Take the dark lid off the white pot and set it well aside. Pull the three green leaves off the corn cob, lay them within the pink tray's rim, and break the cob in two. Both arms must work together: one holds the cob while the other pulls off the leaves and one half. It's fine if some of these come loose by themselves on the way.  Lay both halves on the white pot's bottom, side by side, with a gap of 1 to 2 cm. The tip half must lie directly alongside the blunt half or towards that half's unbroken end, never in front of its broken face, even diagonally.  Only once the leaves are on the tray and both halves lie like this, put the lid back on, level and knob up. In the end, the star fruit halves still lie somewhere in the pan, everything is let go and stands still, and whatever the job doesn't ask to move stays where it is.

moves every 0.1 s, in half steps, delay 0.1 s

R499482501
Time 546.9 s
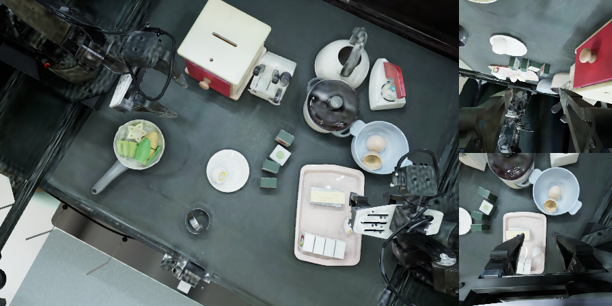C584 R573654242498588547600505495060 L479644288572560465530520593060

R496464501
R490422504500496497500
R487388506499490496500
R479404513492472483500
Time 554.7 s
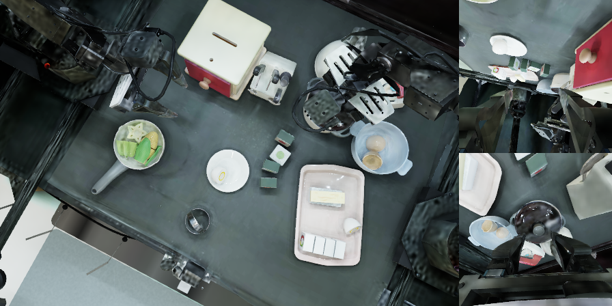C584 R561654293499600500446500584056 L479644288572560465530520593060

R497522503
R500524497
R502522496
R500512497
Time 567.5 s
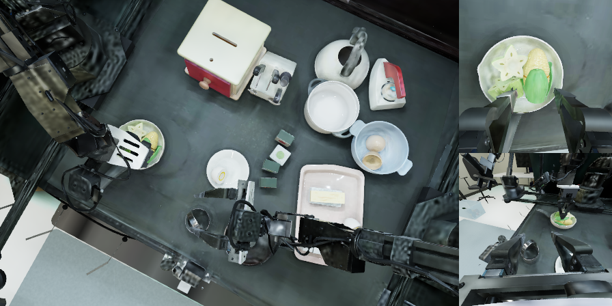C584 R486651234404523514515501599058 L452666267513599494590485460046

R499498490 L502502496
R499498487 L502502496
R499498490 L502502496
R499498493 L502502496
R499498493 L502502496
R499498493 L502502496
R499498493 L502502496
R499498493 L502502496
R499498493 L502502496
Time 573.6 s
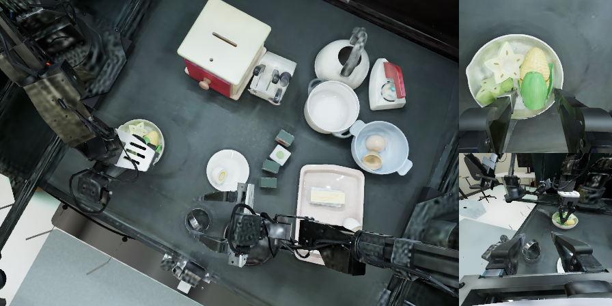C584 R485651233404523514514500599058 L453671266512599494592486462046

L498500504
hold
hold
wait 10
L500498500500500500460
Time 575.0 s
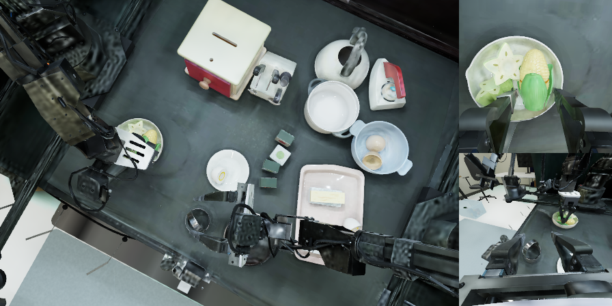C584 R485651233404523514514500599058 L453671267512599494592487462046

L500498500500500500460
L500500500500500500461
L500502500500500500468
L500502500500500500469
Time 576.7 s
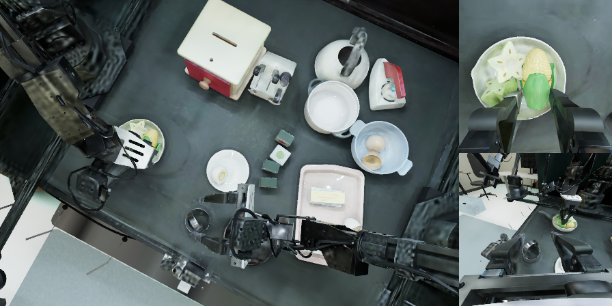C584 R486649233403521512510490599058 L453670267512599494592487462032

R555444561583484512500 L503422492
R558444556584484510500 L508404485
R561448542583484512500 L523414469488506495490
R563450535583484512500 L539430454478512490490
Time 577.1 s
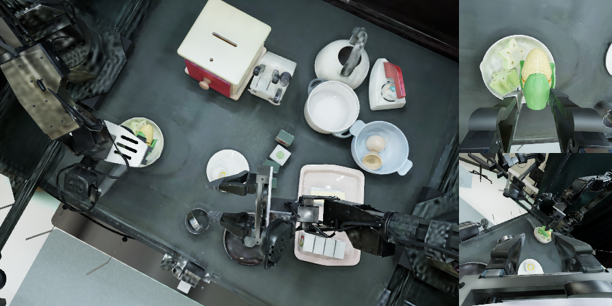C584 R495638242401509508501441581058 L453658267512599494591487461032

R566456526581486513500 L572456436464516478490
R570460518580488512500 L597470416454518469490
R573466510579488513500 L618472416450518456490
R573468504579488513500 L626470425452518452490
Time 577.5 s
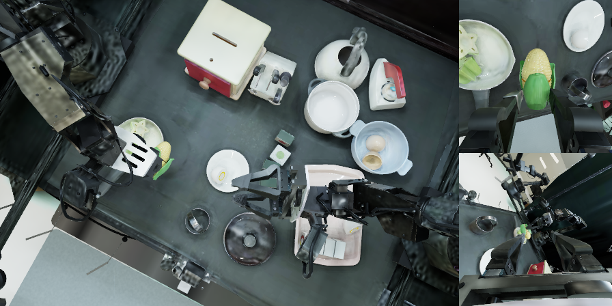C584 R508628245400497499503405532058 L468650254527591467581461456032

R574472496576490513500 L631462445459514445490
R576476492574490514500 L635454462462508440490
R558486493555492510500 L633440481468504434490
R541496495535496506500 L631430496470502430490
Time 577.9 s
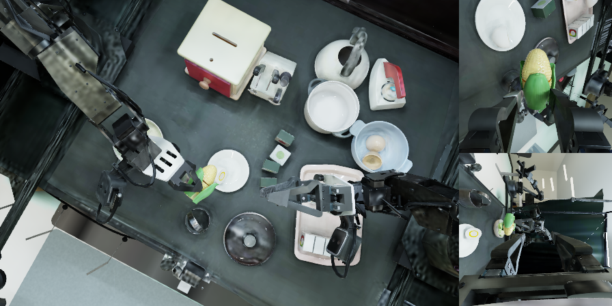C584 R521621243401490488512402485058 L491642246552565445555425463032

R521506500514498501500 L605420497467508430490
R510512505 L580414493466516431490
R504512507 L523420474461538444490
R502514509 L477430462459556454490
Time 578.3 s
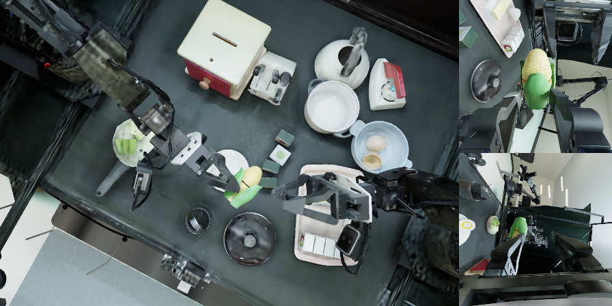C584 R523620242402489486514404478058 L506628244565527429516404479031

R502512509 L455456465469554471490
R502514509 L453476475480542486490
R502514509 L471494486490522498490
R502512509 L488500495496510501490
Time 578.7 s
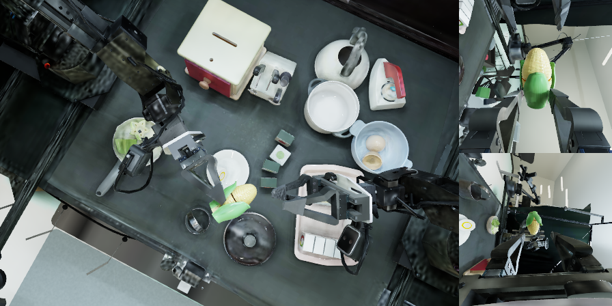C584 R523620242402489486514404478058 L499621239545508411499400491031

R502512511 L499502499
R501512507 L503504500
R501512507 L504502502
R501512507
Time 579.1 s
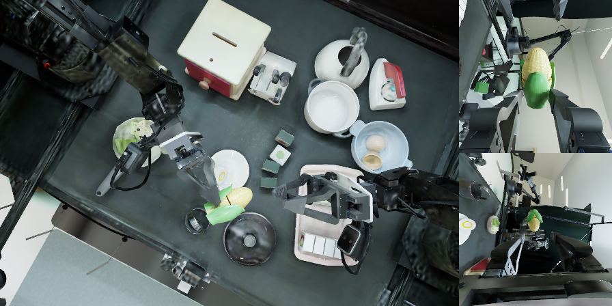C584 R523620242402489486514404478058 L498621239543507410498400491030

R500512506 L504502502498498504471
R501512507 L504502502498498504471
R501512507 L504502502498498504471
R501512507 L504502502
R501512507 L504502502
R501512507 L504502502
R501512507 L504502502
R501512507
R501512507
R490512506
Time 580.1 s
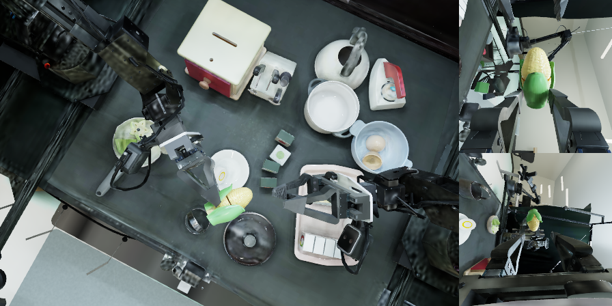C584 R523620242402489486514404477058 L498622239543507410498400491029

R481512506499500496500
R453510507502498493500
R425504503503494492500
R414502497503494492500
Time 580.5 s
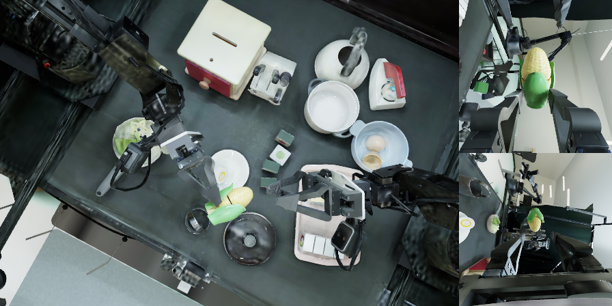C584 R517621243401492485511404476058 L498622239544508410500400492029

R412500495502494493500
R425502494500496494500
R437502495
R455504497
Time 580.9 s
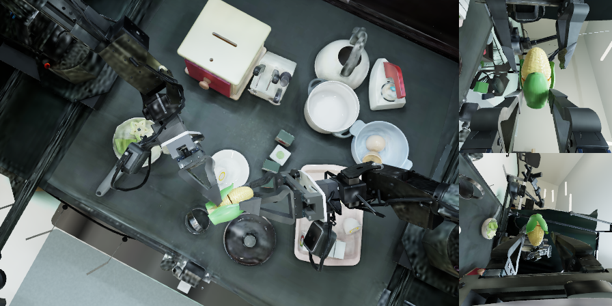C584 R505620242402496482509404473058 L498622239544508411500400492029

R468504497
R480504499
R487504501
R491504502
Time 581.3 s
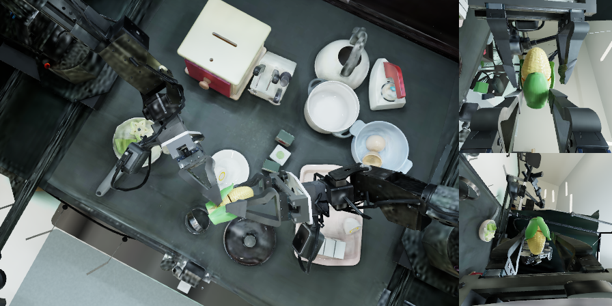C584 R502620241402496482509404474058 L498622239544508411500400492029

R491504502
R491504502
R491504502
R491502502
R491502502
R492502500
R491502502
R494504500
R494504500
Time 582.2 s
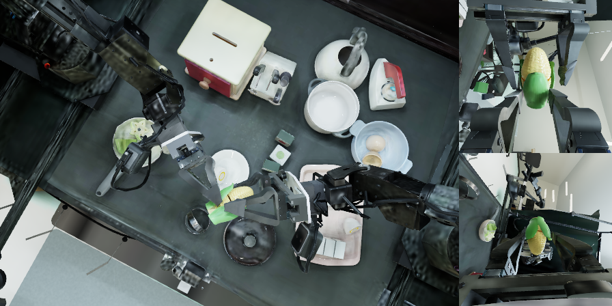C584 R502620242402496483509404474058 L498622239544508411500400492029

R494504500
R494504500
R494504500
R494504500
R496502498
R494502500
R496502498
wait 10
R500500500500500500460
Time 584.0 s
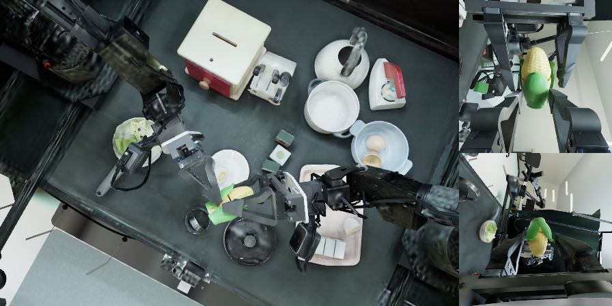C584 R501621241402496483509404475058 L498622239544508411500400492029

R500498500500500500460
R500500500500500500460
R501500501500500500460
R500500500500500500460
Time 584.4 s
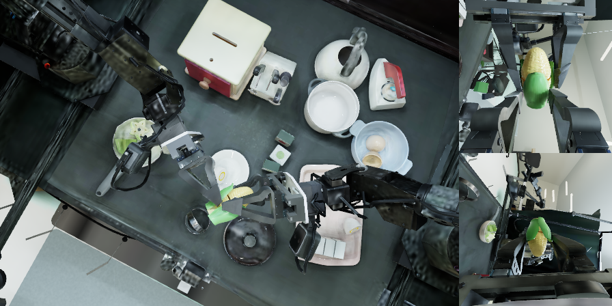C584 R501620241402496482509404475044 L498622239544508411500400491029

R500500500500500500460
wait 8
L497500503
L495498510
L486496526
L479494546
L475496550
L475498544
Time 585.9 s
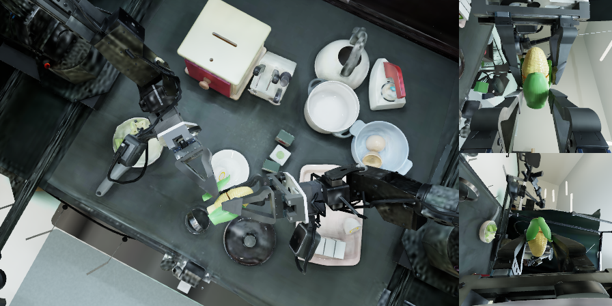C584 R501620241402496483509404475044 L496621245545507411500400492029

R513488502 L480502526
R524474506 L487502512
R546452534500510503490 L491504505
R566442565500522503490 L493504504
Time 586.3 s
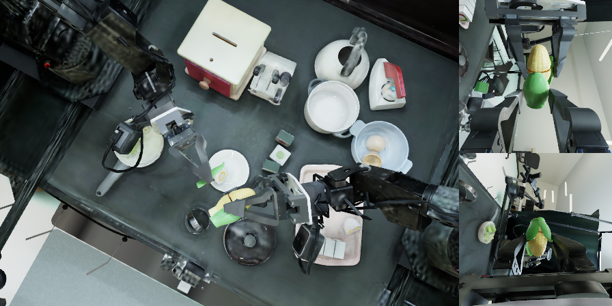C584 R503618241402495482509403476044 L495621248544507411500400492029

R569448605497540505490 L497502503
R564458628495550507490
R566468634493556507490 L517500504503494497490
R573472636493558507490 L537498505503488495490
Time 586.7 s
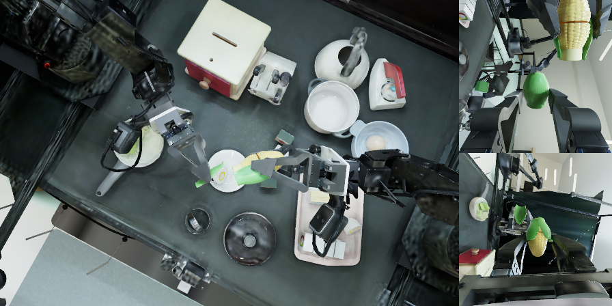C584 R513608259401491505508403476044 L495621248545507411500400492029

R585474631491558508490 L586492509512472489490
R592478627491558508490 L630490513519460486490
R602482618491556508490 L642492515522456489490
R610486611488556508490 L635494513520458493490
